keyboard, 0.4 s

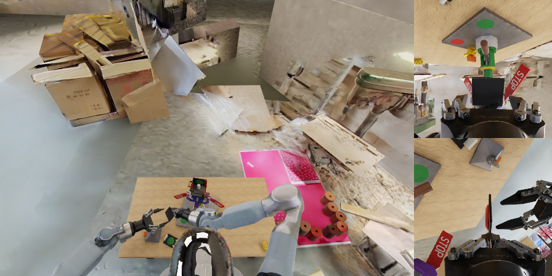R -172 1099 477, -71 54 46, -71 -54 -46, 4. L -198 1116 448, 83 27 48, -49 -7 87, 74. Camera 1676, 2 74 68, 100 -2 0

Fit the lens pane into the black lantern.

R> x4 L> a36 r31 s14 e1 l1
